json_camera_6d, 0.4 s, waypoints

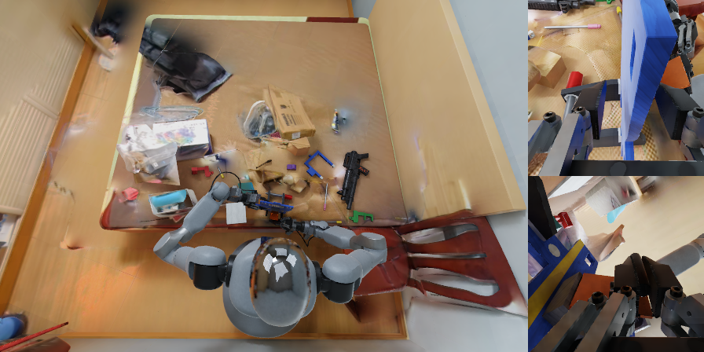R 46 266 1317, -98 -18 3, -14 64 -75, 11. L 17 166 1285, 85 31 43, -18 93 -31, 44. Camera 1454, 1 -32 -95
{"right": {"position": [0.046, 0.266, 1.317], "rotation": [-0.111, 0.747, 0.655, -0.140, 0.641, -0.755], "gripper": 0.011}, "left": {"position": [0.017, 0.166, 1.285], "rotation": [0.501, -0.184, -0.845, -0.182, 0.933, -0.311], "gripper": 0.044}}

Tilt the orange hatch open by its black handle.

{"right": {"position": [0.046, 0.266, 1.317], "rotation": [-0.111, 0.747, 0.655, -0.140, 0.641, -0.755], "gripper": 0.000}, "left": {"position": [-0.026, 0.149, 1.262], "rotation": [0.503, -0.178, -0.846, -0.185, 0.934, -0.306], "gripper": 0.044}}
